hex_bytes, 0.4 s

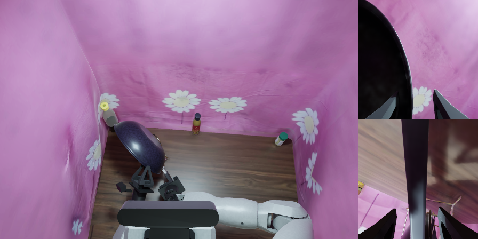R -37 1276 317, -6 78 62, -86 27 -43, 48. L -138 1099 333, 23 -47 85, 56 -65 -51, 39. Camera 1367, 0 89 45, 100 0 0

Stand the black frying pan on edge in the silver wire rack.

8007FA6FA8008008007257F17F36F58008008008C0
